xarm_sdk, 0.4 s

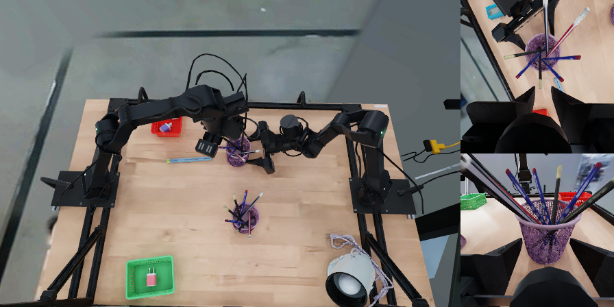R 151 -41 51, -9 93 -35, 100 9 -3, 77. L 158 54 169, 16 -13 -98, -91 36 -20, 26. Camera -292 24 1036, 40 -1 -92, 2 -100 2
right.set_servo_cartesian([151.4, -40.9, 51.1, -175.8, -69.6, 91.0])
right.set_gripper_position(819)
left.set_servo_cartesian([157.8, 54.2, 168.9, -168.5, -3.7, -112.5])
left.set_gripper_position(272)

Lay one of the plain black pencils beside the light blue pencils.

right.set_servo_cartesian([151.5, -40.9, 51.1, -175.6, -69.5, 90.9])
right.set_gripper_position(388)
left.set_servo_cartesian([165.3, 47.2, 138.7, -168.5, -4.4, -112.2])
left.set_gripper_position(263)
